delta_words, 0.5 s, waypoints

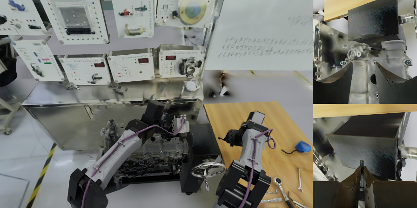R 357 719 438, 10 91 40, -17 41 -90, 5. L 90 621 433, 83 50 26, 2 44 -90, 35. Camera 888, -1 72 70, 100 1 0

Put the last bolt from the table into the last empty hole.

R left 77 up 70 away 2 tipaway 15 ccw 6 tipleft 7 close 5 L right 35 up 37 near 21 tipaway 10 cw 13 tipright 8 open 1
